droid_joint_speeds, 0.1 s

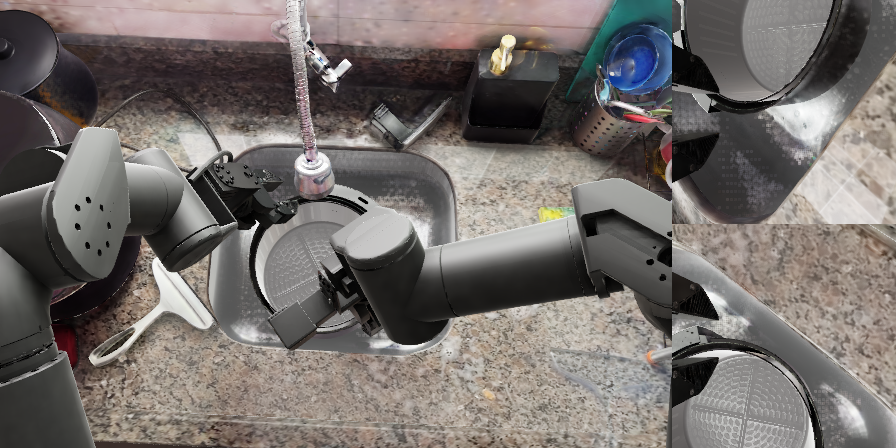R joints 84 -169 -64 -107 -32 51 50, 346 29 1, -6 -5 -100, 79 61 -8, 35. L joints 61 164 10 -98 -65 8 3, 521 158 0, 36 -32 -87, 78 62 9, 38. Camera 153 54 999, 31 2 -95, 5 -100 0

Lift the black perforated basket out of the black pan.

[0.27, -0.09, 0.13, 0.29, 0.12, -0.13, -0.12, 0.69, 0.46, -0.13, 0.23, 0.35, -0.27, -0.10, -0.11, 0.69]
